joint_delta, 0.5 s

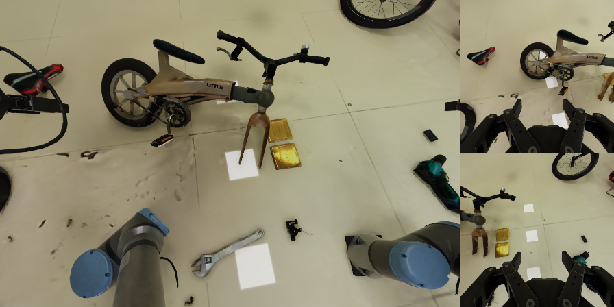R joints -72 -54 -111 -78 83 15, 373 -506 430, 49 1 -87, 2 -100 0, 87. L joints -46 -55 -110 -84 72 41, 382 511 428, 49 -1 -87, -3 -100 0, 88. Camera 104 81 814, 37 -2 -93, -2 -100 1

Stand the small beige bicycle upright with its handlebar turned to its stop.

L467426567483526408500
